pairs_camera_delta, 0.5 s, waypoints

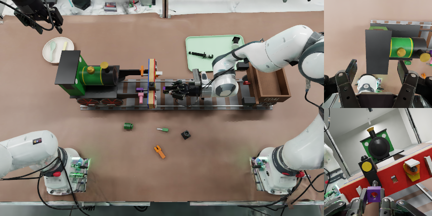R 20 -92 986, -100 2 4, 2 -72 69, 24. L -426 -293 738, 1 36 93, 100 -3 0, 70. Camera 1039, -1 -35 -94

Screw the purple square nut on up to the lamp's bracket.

R: position x=-4 y=-1 z=+0 rotation rx=-1.2 ry=-0.6 rz=-0.1 grip=-23 | L: position x=+0 y=+0 z=+0 rotation rx=-0.1 ry=-0.1 rz=-0.2 grip=-1
